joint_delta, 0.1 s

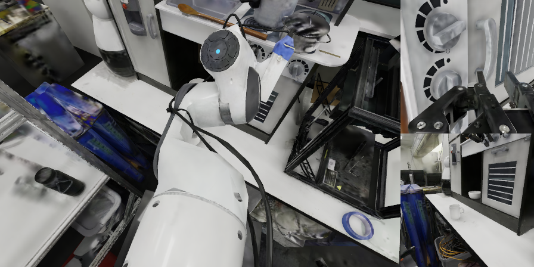R joints 4 -31 -8 -138 -25 152 -62, 549 -64 433, 71 -20 -68, -64 21 -74, 30. Camera 30 -37 857, 50 14 -86, 26 -97 0

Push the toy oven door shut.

R467490511467461551524499
